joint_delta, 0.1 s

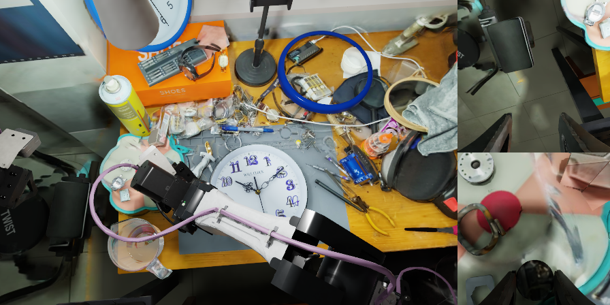R joints 58 125 81 -14 10 15, 301 136 29, 43 35 -83, 64 -77 1, 27. L joints 18 93 85 -82 0 39, 269 376 188, -1 0 -100, -34 -94 0, 35. Camera 146 -1 760, 27 -2 -96, -8 -100 0

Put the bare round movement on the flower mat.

R499497502498501501495
